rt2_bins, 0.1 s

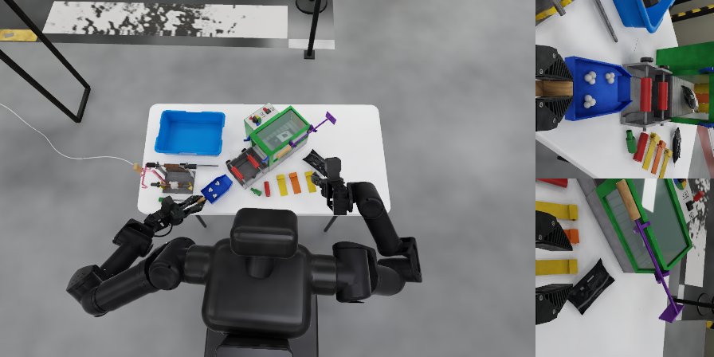R 397 -212 229, 63 13 -77, 20 -98 -1, 41. L 309 305 52, 61 -58 -53, -69 -72 0, 18. Camera -40 -22 1294, 36 2 -93, 6 -100 0

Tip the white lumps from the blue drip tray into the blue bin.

0 128 128 128 128 128 128 160 127 127 139 129 127 143 255
